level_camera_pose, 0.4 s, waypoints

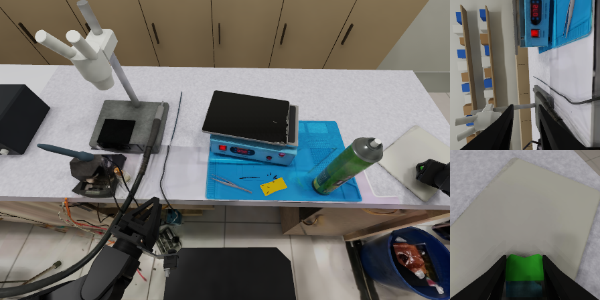R 629 564 261, 33 69 64, 89 -1 -45, 41. L -158 459 122, 34 17 93, -6 98 -16, 29. Base. Camera 587, 0 86 50, 100 0 0
R657641315533569564589499455041 L461615280534517593494598484029 B500500500

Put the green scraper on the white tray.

R657641316533569564589499455035 L461615280534518593494598484029
